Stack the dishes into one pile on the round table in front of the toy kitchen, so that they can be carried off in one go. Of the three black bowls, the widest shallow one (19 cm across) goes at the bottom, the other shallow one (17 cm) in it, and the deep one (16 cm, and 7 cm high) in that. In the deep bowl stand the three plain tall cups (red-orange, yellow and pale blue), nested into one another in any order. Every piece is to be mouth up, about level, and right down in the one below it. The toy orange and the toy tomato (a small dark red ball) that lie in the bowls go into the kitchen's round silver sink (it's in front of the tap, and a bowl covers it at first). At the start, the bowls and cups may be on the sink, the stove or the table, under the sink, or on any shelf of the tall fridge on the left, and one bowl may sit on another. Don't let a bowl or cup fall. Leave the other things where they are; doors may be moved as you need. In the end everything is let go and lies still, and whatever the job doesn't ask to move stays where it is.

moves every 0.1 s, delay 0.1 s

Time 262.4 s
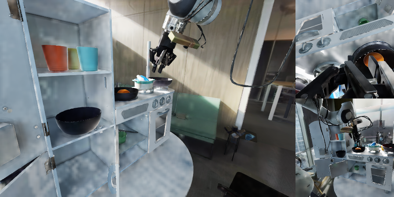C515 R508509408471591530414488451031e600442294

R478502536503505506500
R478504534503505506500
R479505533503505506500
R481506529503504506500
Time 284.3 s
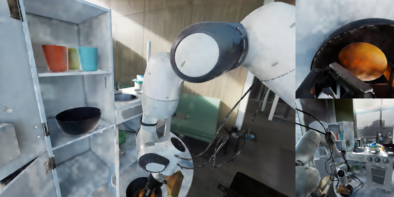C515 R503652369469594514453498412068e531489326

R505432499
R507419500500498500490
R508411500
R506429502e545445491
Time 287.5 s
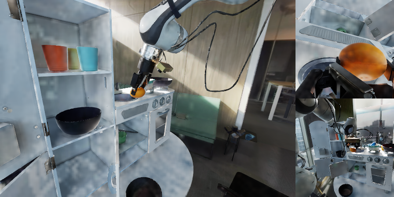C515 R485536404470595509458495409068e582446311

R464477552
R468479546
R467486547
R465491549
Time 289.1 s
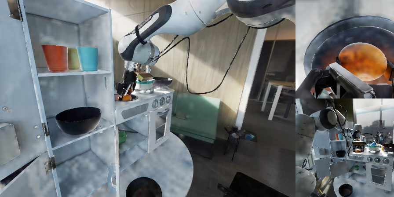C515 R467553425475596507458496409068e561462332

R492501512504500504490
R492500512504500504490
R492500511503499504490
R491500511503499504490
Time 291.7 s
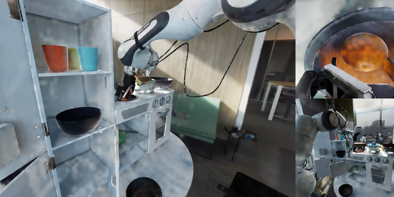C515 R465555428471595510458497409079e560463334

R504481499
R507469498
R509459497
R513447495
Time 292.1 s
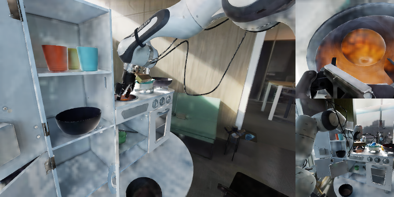C515 R464550429471595510459497409079e561462333

R516438493
R522430495
R527426497
R535429506501506499491
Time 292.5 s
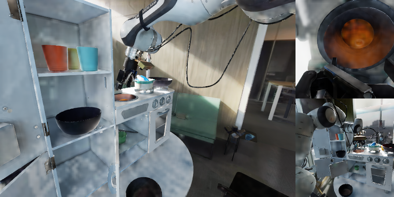C515 R468530428470595509460496408079e565458330

R541434514502511500491
R548445525502516500487
R552454532502520500493
R549468533502520500488
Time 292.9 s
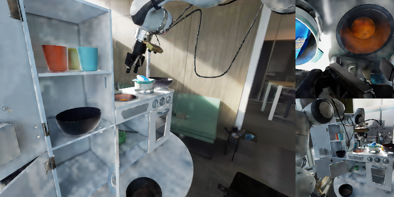C515 R480511435470594515449498414063e571454327

R544479532502519500493
R539486530502517500495
R528492521501513499500
R527494522501512499492
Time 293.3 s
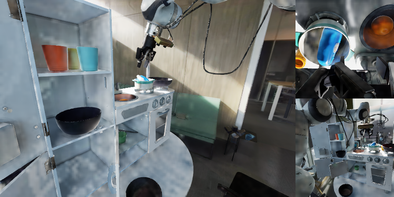C515 R493506445473594521436498423056e574453328

R528495525502513500493
R532496531502515500495
R526498527502512500500
R525500530502512500500
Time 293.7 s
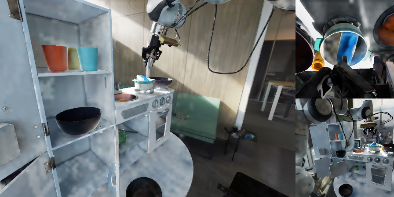C515 R502504451475594524427498431048e575453329

R525502533503513500500
R528503538503515500500
R522502532503512500500
R523503535504513500500
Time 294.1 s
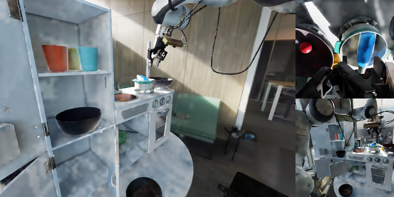C515 R510505459478594527420498440048e575455332

R523505537504514501500
R527506541505515501500
R521505534504512500500
R520507533504512500500
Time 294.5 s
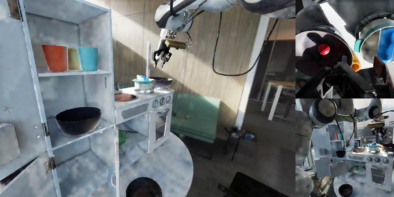C515 R518506468481593531414499450048e575457335

R517506532504511501500
R516506531504511501500
R515506529504510501500
R512505525503509501500
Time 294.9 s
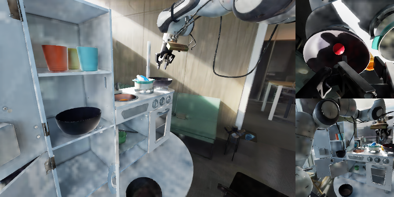C515 R524509475483593534409499458048e574459338

R506503519503506501500
R504503517503505501500
R503503515503504501500
R503503515503504501500
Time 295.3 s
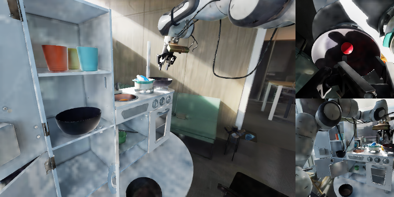C515 R526510478485593535408500461048e574461341

R503504515503503501500
R503504515503503501500
R503504515503503501500
R502503514502503501500
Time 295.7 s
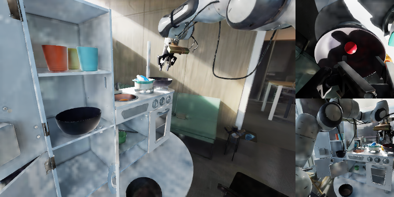C515 R527511480486592535407500462048e573462342

R501502512502503501500
R500500510502502502500
R499500507502502502500
R499499506502502502500
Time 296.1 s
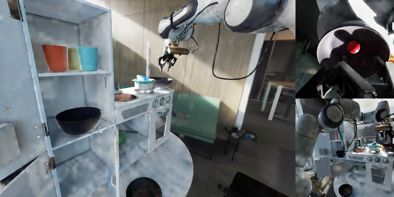C515 R528512482486592536407501463048e573463343

R498499506502502502500
R498499506502502502500
R498499505
R499500504
R500501502
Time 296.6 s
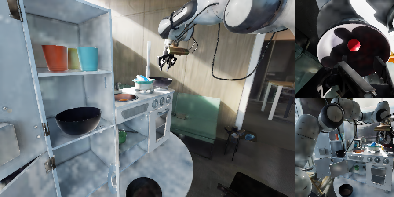C515 R528512483486592537407500464048e573463343

hold
hold
hold
hold
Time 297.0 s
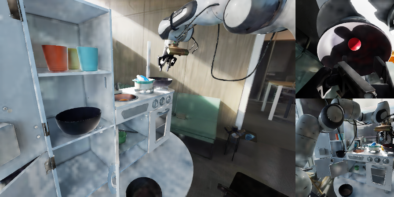C515 R528512483485591538406500465048e573464344

R498507503
R497515506
R494528512
R493538517
R494532516
R494532516
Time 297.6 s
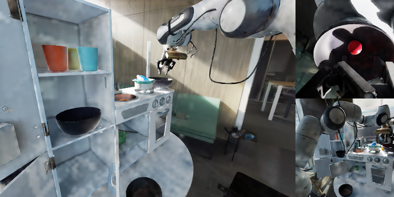C515 R526521487486592538406500465048e571467346

R493527516
R494521514
R494519513
R494517511
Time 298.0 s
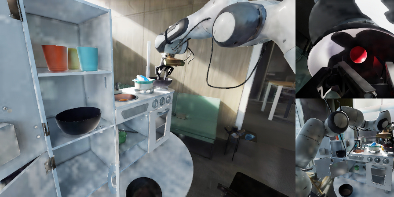C515 R525529490486592538406500466048e569471350

R494515510
R495511508
R495509506
R496507506
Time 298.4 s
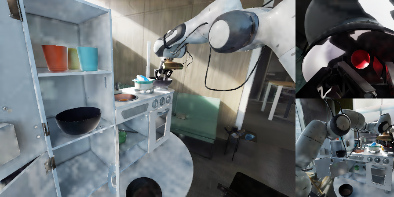C515 R524534492487592538406500466048e568474352

R496507505
R496507505
R496508505
R496506504
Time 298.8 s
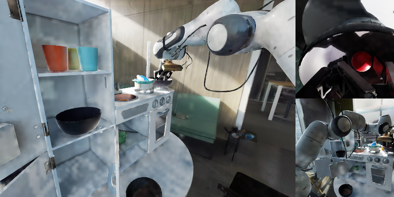C515 R524536493487592538406500466048e568476353

R496504503
R497501502
R497499502
R498499501
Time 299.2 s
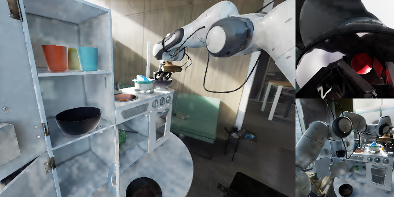C515 R523537494486591538406500466048e568477354

hold
hold
hold
hold
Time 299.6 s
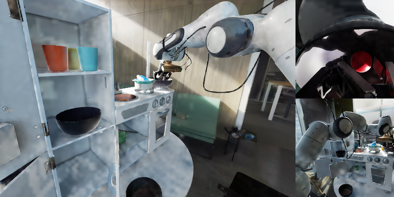C515 R523537494485591538406500465048e568477354

R500500499500500499460
R501500499500500500460
R501500499500500500460
R501500499500500500466
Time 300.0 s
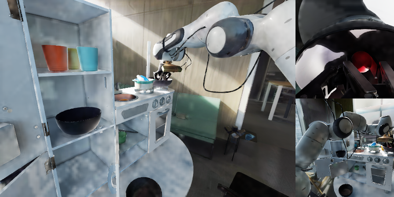C515 R523537494485591538407500464033e568477354

R501500499500500500467
R501500499500500500467
R501491498500500500467
R502483496
R503471493
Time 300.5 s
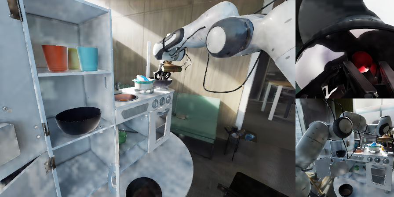C515 R523536495485591538407500464033e568476354

R505462490
R505451480
R506443472
R501445455498500498490
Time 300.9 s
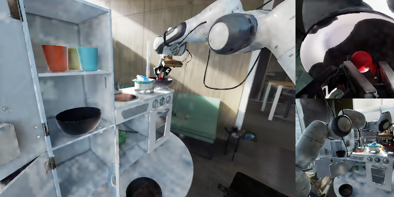C515 R522524493483590539407499464033e569473351

R496450439497499497490
R491465432497495496490
R491478431496492496490
R494488434496489496490
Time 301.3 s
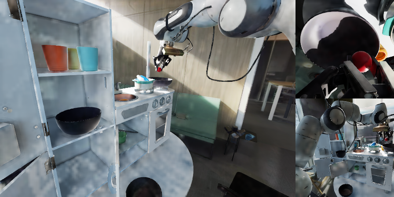C515 R517509480482590539409500458033e571464342

R500496447496490497490
R499499449496488497490
R495500448497487496490
R489499444497485496490
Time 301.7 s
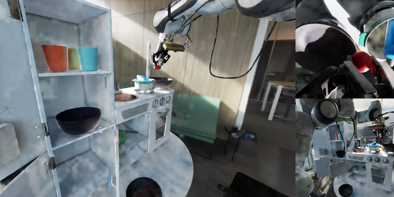C515 R514507468479591535415501447033e574457334

R491499451498488497490
R490500451498487497490
R489503451498486496490
R486505449498485496490
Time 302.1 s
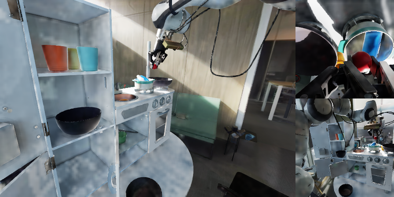C515 R507507457476592530423501436033e576453328

R490505457499488496490
R488508458499487496490
R486510459499486496490
R481513457499485497490
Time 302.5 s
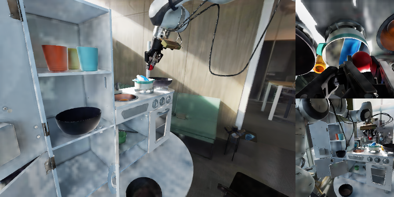C515 R500508446474593526434502425033e577451324

R486511464499488497490
R483514466499488498490
R481518468499486498490
R477521468499485498490
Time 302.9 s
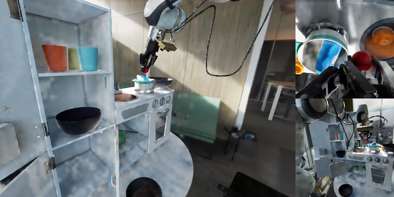C515 R493513437473594521445503417033e577450322

R481518474499488499490
R479522479499488499490
R477527483500487499490
R473533485500485499490
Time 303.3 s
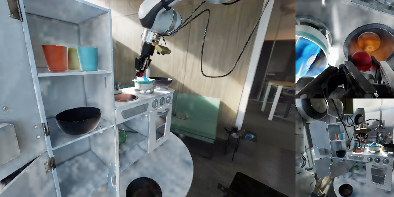C515 R486519429472595516458503409033e575450322

R477529489500488500490
R479533493500491500490
R481536496500492500490
R481540496500492500490
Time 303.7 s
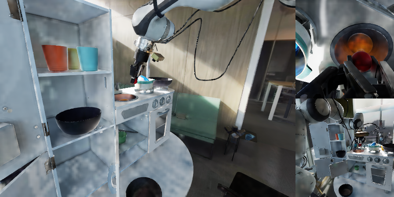C515 R479528426472595511469502405033e571453324

R485533497500494500490
R490534498501497500490
R495532499
R498531499
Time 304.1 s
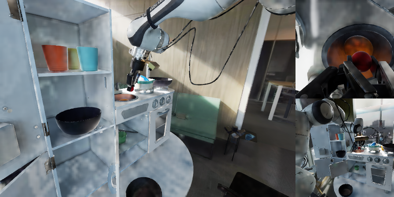C515 R475539426472596510474502403033e568455327

R499523498
R500520498
R500516498
R500515497
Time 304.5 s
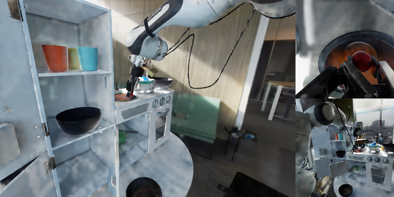C515 R475546426472596510474503403033e567457328

R500514497
R500513497
R500512498
R501511498
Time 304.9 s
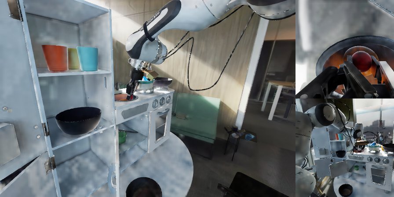C515 R475550426472596510474503403033e566457329

R501511498
R501509498
R500506498
R500504498
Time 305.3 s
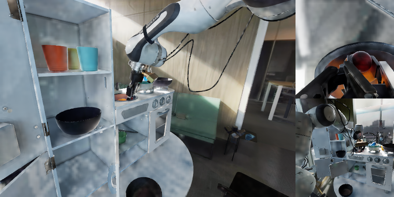C515 R475552426472596510474503403033e565458329

R500502498
R500501498
R501501498
R501501497
